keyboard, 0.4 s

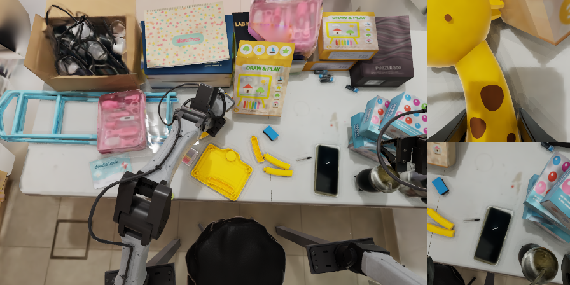R 402 465 123, -8 88 46, 99 1 15, 98. L 6 767 284, 29 90 32, 74 0 -68, 37. Camera 789, 0 97 25, 100 0 0

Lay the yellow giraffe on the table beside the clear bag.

L> x17
